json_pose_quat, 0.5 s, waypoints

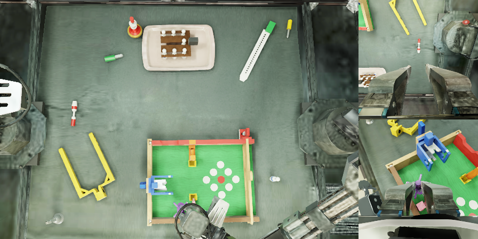R -212 -26 78, 34 62 -70, 87 -49 -1, 10. L 2 295 338, 0 0 -100, 0 100 0, 22. Camera -116 -4 858, 18 -2 -98, 0 -100 2
{"right": {"position": [-0.212, -0.026, 0.078], "rotation": [0.199, -0.798, -0.463, -0.330], "gripper": 0.010}, "left": {"position": [0.002, 0.295, 0.338], "rotation": [0.001, -0.001, 1.000, -0.002], "gripper": 0.022}}

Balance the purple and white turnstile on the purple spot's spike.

{"right": {"position": [-0.212, -0.027, 0.071], "rotation": [0.196, -0.798, -0.464, -0.331], "gripper": 0.000}, "left": {"rotation": [0.002, 0.000, 1.000, -0.002]}}
